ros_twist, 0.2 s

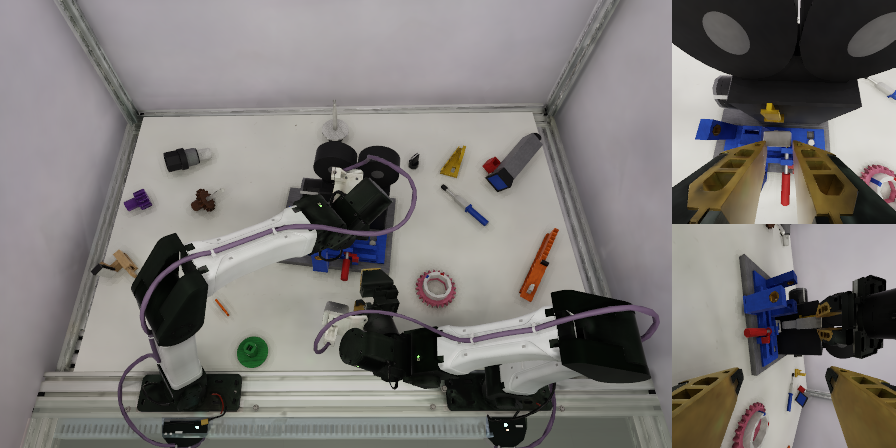R 171 -42 130, 90 26 -34, 39 -15 91, 79. L 326 -7 157, 65 -5 -76, -11 -99 -2, 25. Camera -159 -4 966, 49 2 -87, 0 -100 -2

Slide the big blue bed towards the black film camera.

right_twist: {linear: {x: 0.000, y: 0.000, z: 0.000}, angular: {x: 0.00, y: 0.00, z: 0.00}}
right_gripper: {position: 0.080}
left_twist: {linear: {x: -0.007, y: -0.005, z: -0.002}, angular: {x: -0.01, y: 0.04, z: -0.03}}
left_gripper: {position: 0.000}
